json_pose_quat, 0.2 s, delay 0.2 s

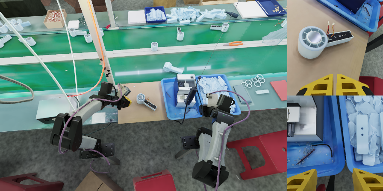R 168 -358 132, 58 -6 -81, -9 -100 1, 37. L 256 93 119, 13 -80 -58, -85 -40 36, 0. Camera -171 28 962, 48 -3 -88, -8 -100 -2
{"right": {"position": [0.168, -0.358, 0.132], "rotation": [0.017, 0.950, -0.040, 0.308], "gripper": 0.037}, "left": {"position": [0.256, 0.093, 0.119], "rotation": [0.368, 0.790, -0.408, 0.273], "gripper": 0.000}}

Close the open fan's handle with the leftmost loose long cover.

{"right": {"position": [0.199, -0.392, 0.113], "rotation": [0.015, 0.943, -0.041, 0.331], "gripper": 0.038}, "left": {"rotation": [0.368, 0.789, -0.408, 0.273]}}
